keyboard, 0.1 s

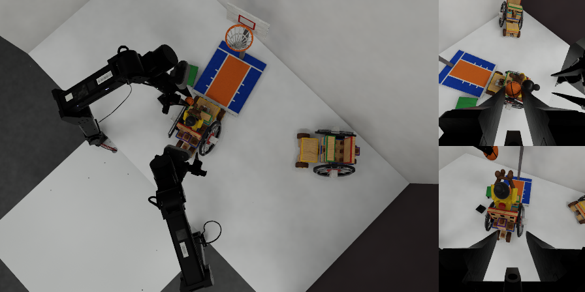R -106 998 85, 23 74 64, 95 -1 -32, 58. L -101 934 249, 58 75 -30, -18 -24 -95, 29. Camera 1233, 0 99 11, 100 0 0

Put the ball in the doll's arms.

R> a1 f1 s1 x1 L> d3 f5 s2 e1 l1 x29
